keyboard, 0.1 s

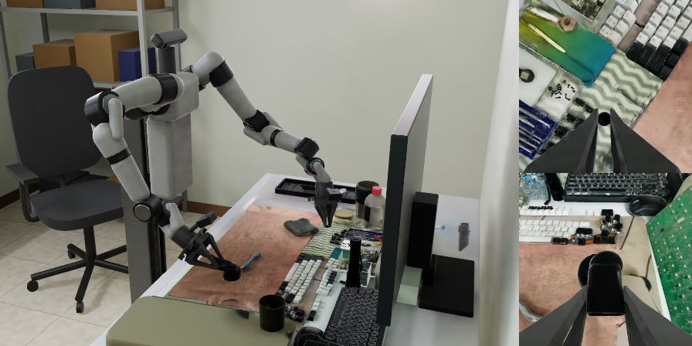R -114 751 1354, 79 56 -25, -30 0 -95, 35. L 219 784 1669, 7 91 -41, -98 -1 -21, 12. Camera 863, 0 34 94, 100 0 0

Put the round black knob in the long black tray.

R> d5 r4 w12 q2 x35 L> a1 r1 w14 e1 x4
